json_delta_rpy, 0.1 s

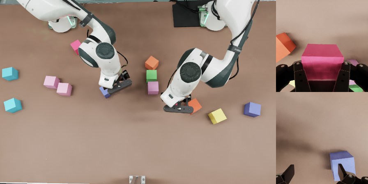R 492 -105 102, 1 -1 -100, 46 -89 1, 88. L 597 191 139, 0 -1 -100, -7 -100 1, 54. Camera 855 42 1027, -33 -3 -94, -1 100 -3

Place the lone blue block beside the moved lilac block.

{"right": {"position": {"x": 4.3, "y": -12.6, "z": -2.9}, "rotation": {"roll": -0.1, "pitch": 0.0, "yaw": 1.2}}, "left": {"position": {"x": 7.8, "y": -18.4, "z": -3.6}, "rotation": {"roll": -0.1, "pitch": 0.0, "yaw": 0.8}, "grip": 0.16}}
